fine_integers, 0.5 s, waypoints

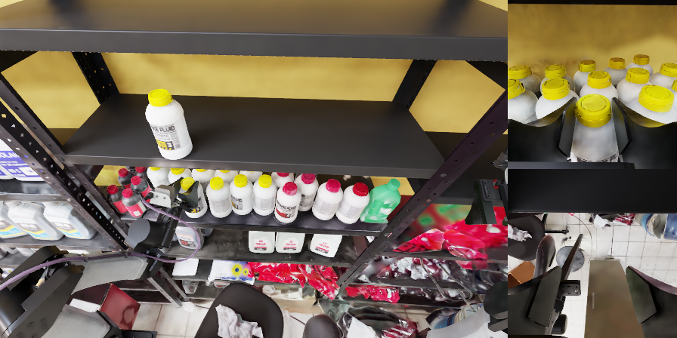R 275 -563 195, 46 1 -89, 1 -100 -1, 87. L 394 236 150, 91 -19 36, -20 -98 0, 47. Camera -49 9 703, 68 3 -74, 5 -100 0
27481,-56342,19530,-30432,-84,-7405,8700,39384,23589,15030,16822,-1751,24493,4675

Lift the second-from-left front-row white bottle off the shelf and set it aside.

27470,-56329,19536,-30427,-80,-7403,8700,39431,23562,16080,17052,-1932,24449,209
